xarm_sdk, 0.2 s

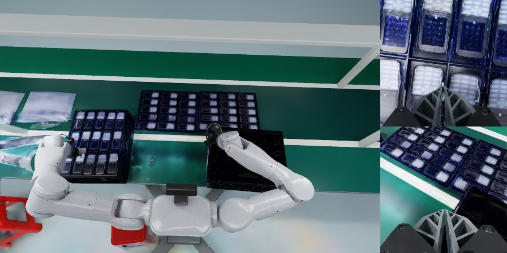R 418 -135 279, 53 29 -80, 48 -88 0, 0. L 301 582 205, 21 3 -98, 17 -99 1, 3. Camera -80 -26 1338, 46 1 -89, 3 -100 1
right.set_servo_cartesian([418.2, -135.0, 279.0, 179.8, -36.9, 28.8])
right.set_gripper_position(0)
left.set_servo_cartesian([301.4, 581.6, 204.9, 179.5, -12.2, 9.6])
left.set_gripper_position(27)

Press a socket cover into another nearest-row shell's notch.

right.set_servo_cartesian([418.3, -135.1, 278.9, 179.8, -36.9, 28.9])
left.set_servo_cartesian([297.9, 583.2, 203.8, 180.0, -11.7, 9.4])
left.set_gripper_position(0)
